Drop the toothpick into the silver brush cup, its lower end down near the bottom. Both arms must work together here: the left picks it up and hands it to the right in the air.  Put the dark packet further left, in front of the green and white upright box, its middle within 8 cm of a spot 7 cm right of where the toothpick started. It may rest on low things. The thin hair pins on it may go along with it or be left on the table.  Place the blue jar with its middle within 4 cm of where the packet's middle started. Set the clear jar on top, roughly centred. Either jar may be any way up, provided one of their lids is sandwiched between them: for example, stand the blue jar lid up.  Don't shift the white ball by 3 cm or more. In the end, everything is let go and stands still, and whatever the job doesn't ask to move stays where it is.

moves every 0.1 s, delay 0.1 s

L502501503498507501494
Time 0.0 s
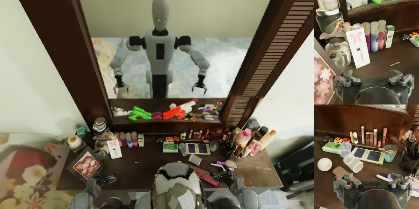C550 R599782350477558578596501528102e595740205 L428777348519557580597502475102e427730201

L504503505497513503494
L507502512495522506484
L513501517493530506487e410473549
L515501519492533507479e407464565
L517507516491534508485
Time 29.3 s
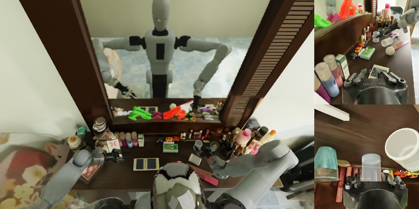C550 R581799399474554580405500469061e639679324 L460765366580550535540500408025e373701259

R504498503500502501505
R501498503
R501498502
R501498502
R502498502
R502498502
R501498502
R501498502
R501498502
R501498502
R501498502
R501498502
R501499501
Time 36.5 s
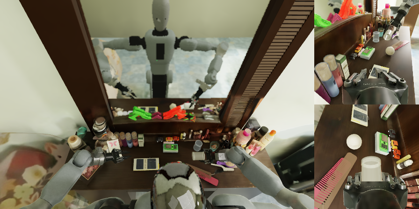C550 R575789373444576534490453588054e655704272 L460765366580550535540500408025e373701259

R504479500534464478490
R503482503534467474490
R498485507534470469490
R499490510533475466490
R497490514532478468490e500506502
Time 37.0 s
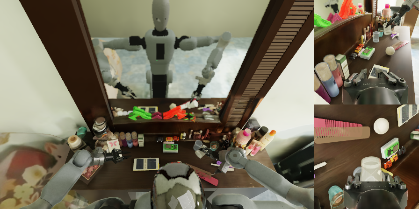C550 R580780378461576552419445521054e656685271 L460765366580550535540500408025e373701259

R501493518531481468490e501522500
R501493520525486474490
R499492522520489480490
R497496529514493487490
R496504534507497493490e487577494
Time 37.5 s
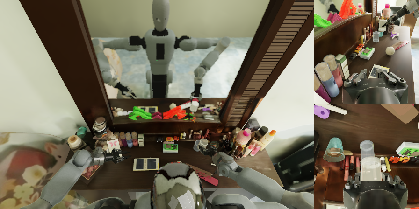C550 R583776389480562576402495478054e656698271 L460765366580550535540500408025e373701259

R495503531504499498490e486565498
R495500524
R497499512
R498498505
R499499502
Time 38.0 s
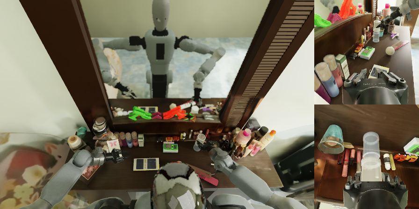C550 R582778400481560578403500476054e652720271 L460765366580550535540500408025e373701259

R499499501
R499499501
R499498501
R499498501
R499498501
R499498501
R498498501
R499499501
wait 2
R499501500
R499504499
R499506497
R499507497
R499507499
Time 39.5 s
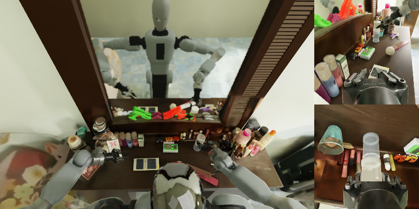C550 R582779399481559578403501476054e651720271 L460765366580550535540500408025e373701259

R499506500
R499505500
R500504500
R500505500
R500506499
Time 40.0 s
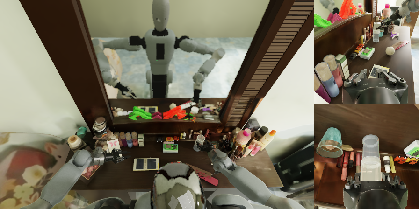C550 R581781400481559578403501476054e651722270 L460765366580550535540500408025e373701259

R500507499
R500508498
R500500500500500500490
hold
hold
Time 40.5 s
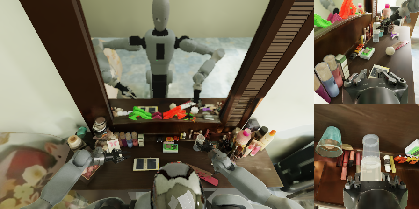C550 R581781400481558579403501476054e651722270 L460765366580550535540500408025e373701259

hold
R500501500500500500528
R500501500500500500528
R500501499500500500524
R500500500500500500508
R502495493
